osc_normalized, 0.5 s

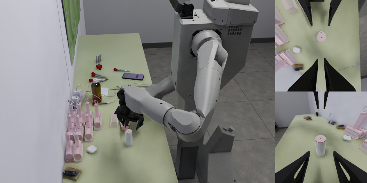R 402 124 91, 39 89 -23, 92 -40 0, 68. L 441 220 198, 0 -1 -100, -92 40 0, 17. Camera 516 1581 1347, -9 -82 -56, -99 10 0

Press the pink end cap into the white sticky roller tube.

done
